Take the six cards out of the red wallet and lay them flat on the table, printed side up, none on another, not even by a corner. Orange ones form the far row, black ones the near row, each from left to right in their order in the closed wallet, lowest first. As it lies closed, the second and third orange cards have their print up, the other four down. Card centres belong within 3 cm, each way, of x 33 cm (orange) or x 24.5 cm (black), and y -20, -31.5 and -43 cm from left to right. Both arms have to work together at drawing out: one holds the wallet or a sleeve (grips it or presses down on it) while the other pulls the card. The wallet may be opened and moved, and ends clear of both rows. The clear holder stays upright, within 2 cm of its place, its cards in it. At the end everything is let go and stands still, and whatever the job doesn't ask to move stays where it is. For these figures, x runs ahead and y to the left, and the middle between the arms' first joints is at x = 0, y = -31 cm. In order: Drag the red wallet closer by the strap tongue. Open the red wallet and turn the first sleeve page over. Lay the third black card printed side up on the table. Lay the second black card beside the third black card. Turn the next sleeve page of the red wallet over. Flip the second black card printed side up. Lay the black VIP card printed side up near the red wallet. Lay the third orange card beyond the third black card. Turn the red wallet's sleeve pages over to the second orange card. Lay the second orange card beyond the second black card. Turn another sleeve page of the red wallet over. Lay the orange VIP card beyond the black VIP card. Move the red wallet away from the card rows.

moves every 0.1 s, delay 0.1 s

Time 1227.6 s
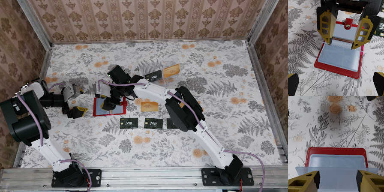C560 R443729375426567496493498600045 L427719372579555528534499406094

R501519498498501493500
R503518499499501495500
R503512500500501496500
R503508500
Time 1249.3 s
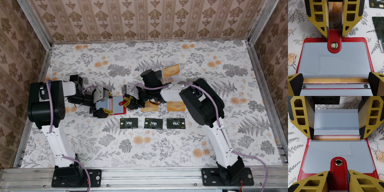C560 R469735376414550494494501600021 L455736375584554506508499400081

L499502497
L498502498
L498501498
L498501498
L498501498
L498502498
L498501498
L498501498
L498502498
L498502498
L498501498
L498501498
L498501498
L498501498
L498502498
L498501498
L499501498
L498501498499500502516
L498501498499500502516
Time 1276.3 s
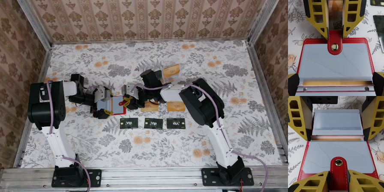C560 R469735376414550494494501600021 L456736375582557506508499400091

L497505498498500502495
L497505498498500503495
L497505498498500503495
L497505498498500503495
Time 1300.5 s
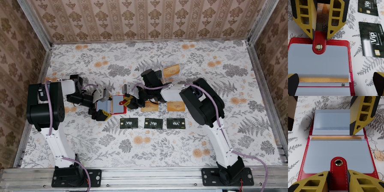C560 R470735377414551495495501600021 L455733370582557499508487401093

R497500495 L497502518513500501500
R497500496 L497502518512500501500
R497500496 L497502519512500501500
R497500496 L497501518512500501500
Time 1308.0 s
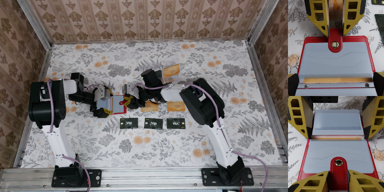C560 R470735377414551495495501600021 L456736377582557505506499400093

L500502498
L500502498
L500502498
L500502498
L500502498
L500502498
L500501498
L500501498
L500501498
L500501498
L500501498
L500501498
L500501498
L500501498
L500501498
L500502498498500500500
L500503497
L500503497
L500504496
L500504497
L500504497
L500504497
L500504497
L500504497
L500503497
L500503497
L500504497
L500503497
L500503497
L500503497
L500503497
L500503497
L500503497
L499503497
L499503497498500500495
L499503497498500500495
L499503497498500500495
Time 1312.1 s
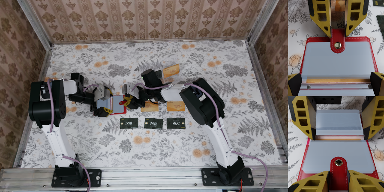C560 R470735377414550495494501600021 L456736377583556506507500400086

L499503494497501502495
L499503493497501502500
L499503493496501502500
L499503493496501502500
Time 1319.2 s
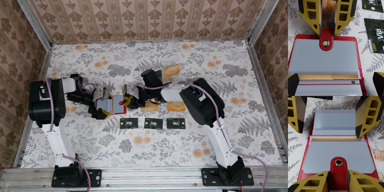C560 R470735377414550495494501600021 L455735373582557498507487401093

L513483517506499500500
L513485517508499499500
L513487517509500499500
L513488518510500499500
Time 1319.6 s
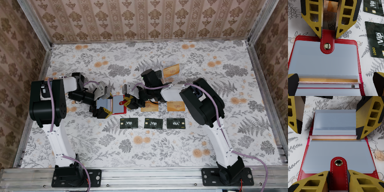C560 R470735377414550495494501600021 L456734373582558497508482402093

L513491518510500499500
L513493518511501499500
L513494518511501499500
L513496518512501499500
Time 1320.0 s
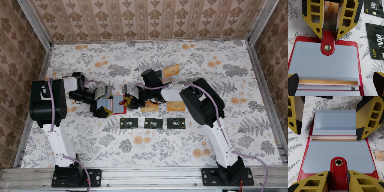C560 R470735377414550495494501600021 L456734373582558497509481402093

L513496518512501499500
L513496518512501499500
L512496517512501499500
L512496517512502499500
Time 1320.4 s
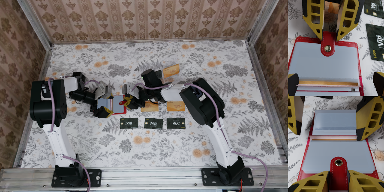C560 R470735377414550495494501600021 L457734373582558497510481402093

L512496517512502499500
L512496517512502499500
L512496517512502498500
L511496517512502498500
L511496517512502499500
L511496517512502499500
L511497517512502499500
L511496517512502499500
L511496517512502499500
L511496517512502499500
L511496517512501498500
L511496517512501498500
L511496517512502499500
L511497517512502499500
L511496517512502499500
L511496517512502499500
L511496517512502499500
L500500500500500500500
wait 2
L502499500
L502492500
L501485500
L501479501
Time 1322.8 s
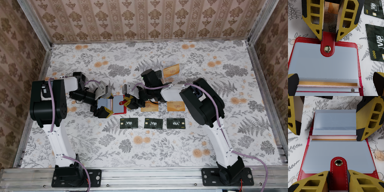C560 R470735377414550495494501600021 L457734373581558496510480403093

L501473503
L503475507506501498500
L506476512509501497500
L509479515513501496500
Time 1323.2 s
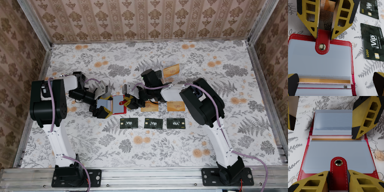C560 R470735377414550495494501600021 L456733372580560492510474404093

L510480518514501496500
L509480519515500496500
L511481521516501495500
L513483523518501495500
L513483524518501495500
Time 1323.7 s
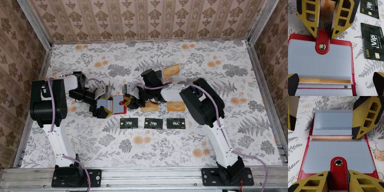C560 R470735377414550495494501600021 L456733372580560492509475404093

L514482524518501494500
L514482524519501494500
L514482524518501494500
L514482523518501494500
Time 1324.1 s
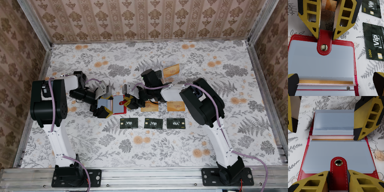C560 R470735377414550495494501600021 L457734372579561493509476403093

L513482523517501494500
L513482522517501494500
L512482521517501494500
L512482521516501494500
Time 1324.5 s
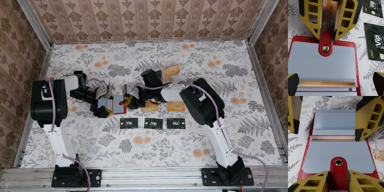C560 R470735377414550495494501600021 L457734373579561494509478403093

L512482521516500494500
L512481521516500494500
L512481521516500494500
L512481520516501494500
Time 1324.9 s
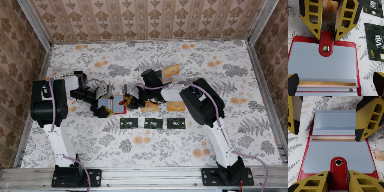C560 R470735377414550495494501600021 L457734373579561494509478403093

L512481520516501494500
L512481520516501494500
L512481520516501494500
L512481520516501494500
L512481520516501494500
L511482519515501494500
L508482517513500494500
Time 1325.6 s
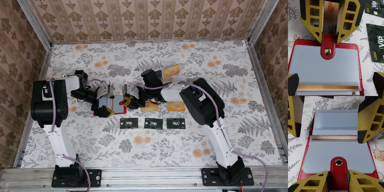C560 R470735377414550495494501600021 L458734374579561495509481402093

L506483515511500494500
L504484513509500494500
L504483512509500494500
L504483512509500494500
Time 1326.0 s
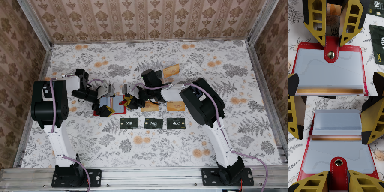C560 R470735377414550495494501600021 L459734375579561497509484402093

L504483512509500494500
L504483512509500494500
L504483512509500494500
L504483512509500494500
L504485510507500494500
L503489508505500495500
L501494505503500497500
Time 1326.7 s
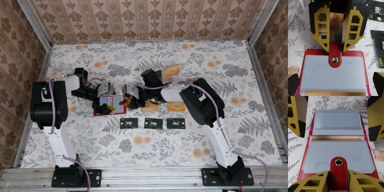C560 R470735377414550495494501600021 L460731377581558500508489401093

L500497504
L499497504
L499498504
L499498504
L499498503
L499498503
L499498503
L499498503
L499498503
L499498503
L500498503
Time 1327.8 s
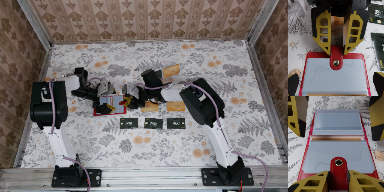C560 R470735377414550495494501600021 L460730377582557501508489401093

L500498503
L500499502
L500499503
L500499502
L500499502
L499499502
L499499502
L499499502
L500499502
L500499502
L500501502
L500503502
L500505502
L500507502
L500509501
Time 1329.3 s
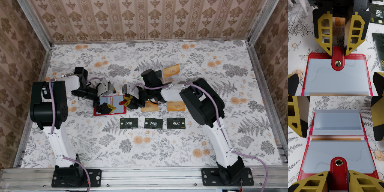C560 R470735377414550495494501600021 L460730378582557502508491401093

L500510500
L500512499
L500514498
L500515497
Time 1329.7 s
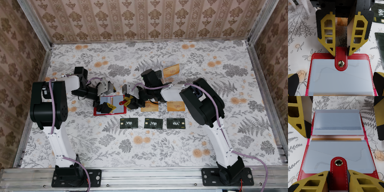C560 R470735377414550495494501600021 L460730379582557503508494401093

L499516496497500500500
L499516495496500500500
L500516494496500500500
L500515495495500500500
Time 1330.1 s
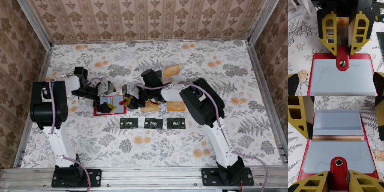C560 R470735377414550495494501600021 L460730380582557504508495400093

L500515494495500500500
L499514495495500500500
L500514495495500500500
L500514495495500500500
L500514495495500500500
L499514495495500500500
L499514495495500500500
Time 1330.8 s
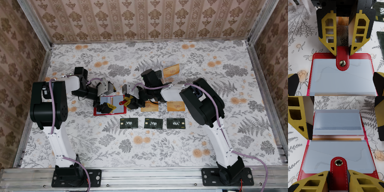C560 R470735377414550495494501600021 L460730379582557504508495400093

L500513495496500500500
L500511496496500500500
L500511496496500500500
L500510496496500500500
L500510496496500500500
L500511496496500500500
L499510496497500500500
L500511496496500500500
L500510496496500500500
L500510496496500500500
L500511496496500500500
L500512496496500500500
L500513495496500500500
L499514495495500500500
L499514495495500500500
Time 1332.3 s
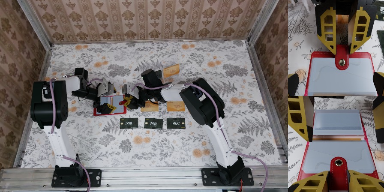C560 R470735377414550495494501600021 L460731379582557503508494400093

L500514495495500500500
L500513495495500500500
L500513495495500500500
L500513495495500500500
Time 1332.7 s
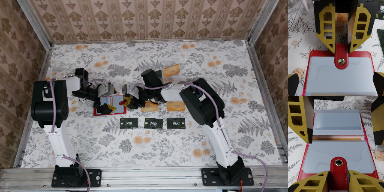C560 R470735377414550495494501600021 L460733379582557503508493401093

L500512495495500500500
L500511495496500500500
L500511495496500500500
L500511495496500500500
L500511495496500500500
L500511495496500500500
L500511496496500500500
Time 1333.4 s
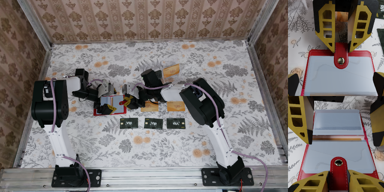C560 R470735377414550495494501600021 L460733379582557502508492401093

L500509496496500500500
L499505497
L499502498
L500502498
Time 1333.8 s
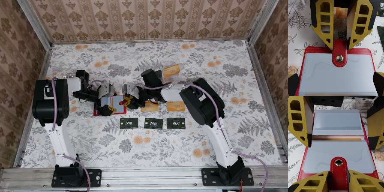C560 R470735377414550495494501600021 L460735378582557501508490401093

L500502498
L500502498
L500502498
L500502498
L500502498
L500502498
L500502498
L500502498
L500501499499500500495
L500501499500500500495
L499500499500500500492
L499499499500500500492
L500499500500500500493
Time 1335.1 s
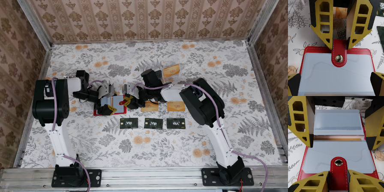C560 R470735377414550495494501600021 L460735378582557501508490401085

hold
L500499498
L499498498
L499497498
L498496499499500500500
L498495499500499500500
L498494499
L498494499
L497493500
L497492500
L497491501501499500500
L497491501
L497491501
L497491500
L497491500
L497492500
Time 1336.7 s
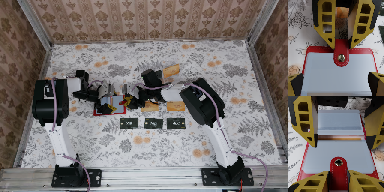C560 R470735377414550495494501600021 L460735379582557502508491401081

L498492500
L499492500
L499492500
L499492500
L499492500
L499492500
L499492500
L499493499
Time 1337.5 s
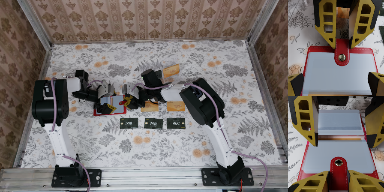C560 R470735377414550495494501600021 L460735379582557502509492401081

L499496499
hold
hold
hold
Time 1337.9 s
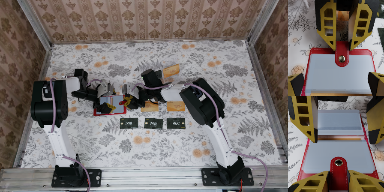C560 R470735377414550495494501600021 L459733379582557503509492401081

hold
L500502499499500500510
L500504498498500500510
L500506498498500500506
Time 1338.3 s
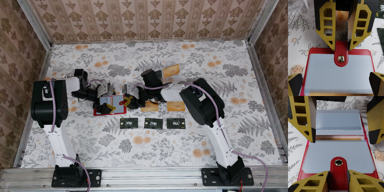C560 R470735377414550495494501600021 L459733379582557503509492401087

L500507498
L500509498497500500500
L500510497497500500500
L500511497496500500500
L500512496496500500500
L500512496496500500500
L500512496496500500500
L500512496496500500500
L500512496496500500500
L500512497496500500500
L500509497497500500500
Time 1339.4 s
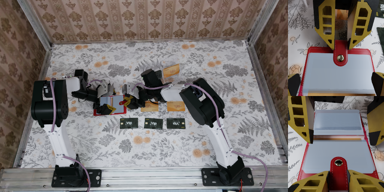C560 R470735377414550495494501600021 L460734378582557502509490401090

L500505498
L500503499
L500503499
L500503499
L500503499
L500503499
L500503499
L500503499
L500503499
L500503499
L500503499
L499503499
L499503499
L500502499500500501495
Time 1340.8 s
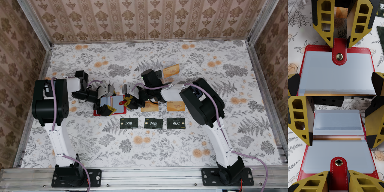C560 R470735377414550495494501600021 L460735378583556501509488401090

L500501499500500500495
L500502499500500500492
L500501499500500500492
L500501498499500500492
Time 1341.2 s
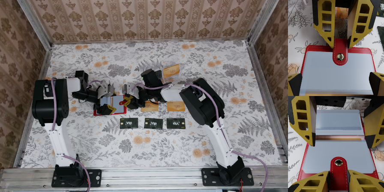C560 R470735377414550495494501600021 L460735378583555502509490401082

L500501497498500500495
L501500496
L501500496
L501500496
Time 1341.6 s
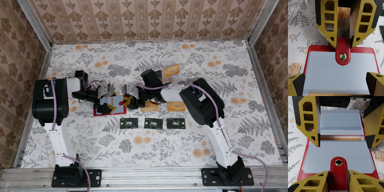C560 R470735377414550495494501600021 L459736379583555502509490401076

L501500496
L501500496
L501500496
L501499496
L500498497499500501500
L500497497
L500496498
L500495498
L499494498500500501500
L499494498
L499494498
L500494498
L500494498
L500494498
L499494498
L499494498
L499494498
L499494498
L499494498
L499494498
L500494499
L501495500
L501496501
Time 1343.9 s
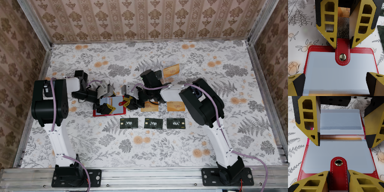C560 R469735376414550494493501600021 L459735378582557502509489401076

L501497502
L501497502
L502497502
L502497502
L502497502
L501497502
L501497502
L501497502
L502497502
L501496502
L501495502
L501495503503500499500
L501494503503500499500
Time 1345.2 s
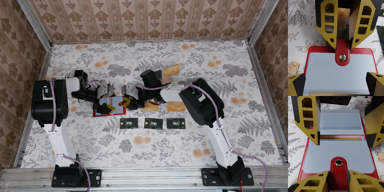C560 R469735376414550494493501600021 L459735378582557502509489401076

L500495504503500499500
L500495506504500499500
L500496509505500499500
L500496510506500499500
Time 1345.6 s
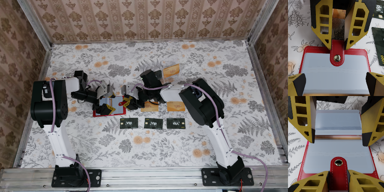C560 R469735376414550494493501600021 L459734376582557500509486401076

L500496511507500499500
L501496511507500499500
L501496511507500499500
L501497511507500499500
L500497511507500499500
L500497511507500499500
L500497511507500499500
L500497511507500499500
L500497511507500499500
L501497511507500499500
L501497511507500499500
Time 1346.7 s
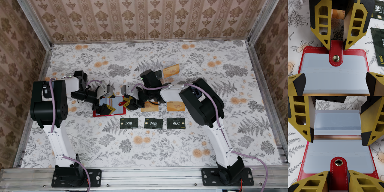C560 R469735376414550494493501600021 L459733376582557500509486401076

L501498510506500499500
L501498508504500499500
L501498507504500499500
L501498507504500499500
